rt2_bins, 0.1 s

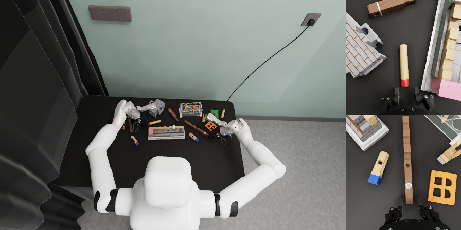R 515 -285 53, 28 42 -87, 83 -56 0, 29. L 589 169 44, 15 -40 -90, -94 -34 -1, 30. Camera -137 -11 1309, 53 0 -85, 3 -100 3

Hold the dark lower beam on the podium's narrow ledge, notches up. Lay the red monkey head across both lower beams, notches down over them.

0 128 128 128 128 128 128 148 128 127 128 128 128 128 142
